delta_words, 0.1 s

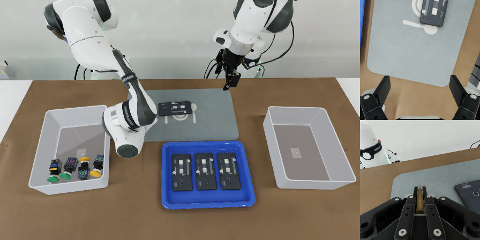R -160 816 669, -1 40 92, 99 15 -6, 11. L 177 659 664, -17 99 1, -27 -6 96, 87. Camera 853, 2 81 58, 100 -2 0

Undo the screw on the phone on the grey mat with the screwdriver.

R left 1 down 5 away 2 tipaway 0 close 11 L open 1
